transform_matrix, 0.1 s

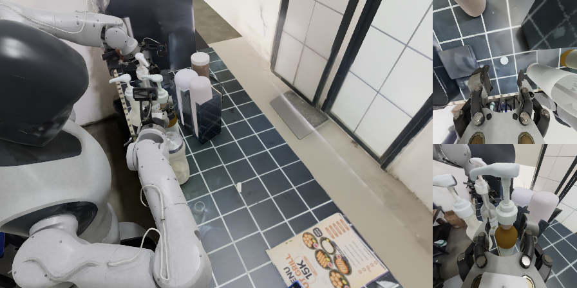R 347 164 269, 38 92 -5, 92 -38 2, 65. L 384 453 157, 43 -8 -90, -17 -99 1, 54. Camera 261 -528 852, 25 59 -77, 92 -39 -1
right matrix: 0.004 0.923 0.385 0.347 0.051 -0.385 0.922 0.164 0.999 0.016 -0.048 0.269; gripper: 0.065
left matrix: 0.888 -0.168 0.428 0.384 -0.149 -0.986 -0.078 0.453 0.435 0.006 -0.900 0.157; gripper: 0.054

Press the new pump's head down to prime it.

right matrix: 0.022 0.920 0.391 0.338 0.089 -0.392 0.916 0.139 0.996 0.014 -0.090 0.276; gripper: 0.066
left matrix: 0.888 -0.168 0.427 0.384 -0.148 -0.986 -0.079 0.453 0.434 0.007 -0.901 0.157; gripper: 0.055
